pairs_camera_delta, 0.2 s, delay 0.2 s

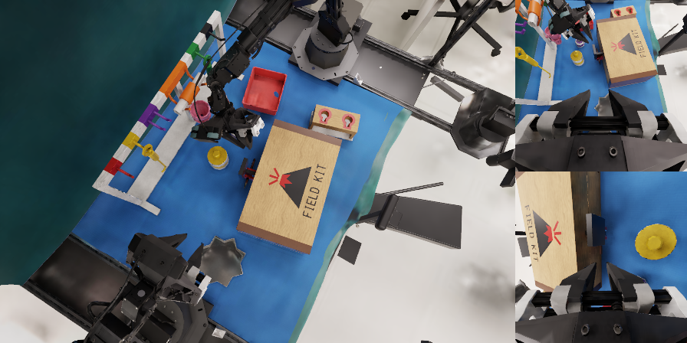R -33 -73 843, 32 66 68, -83 -14 54, 18. L -131 142 593, 35 -42 84, 87 47 -13, 33. Camera 891, 0 -25 -97

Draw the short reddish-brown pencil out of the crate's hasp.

R: position x=+9 y=+19 z=+19 rotation rx=+0.0 ry=+0.0 rz=+0.1 grip=-1 | L: position x=+0 y=+0 z=+0 rotation rx=+0.0 ry=+0.0 rz=-0.1 grip=+1
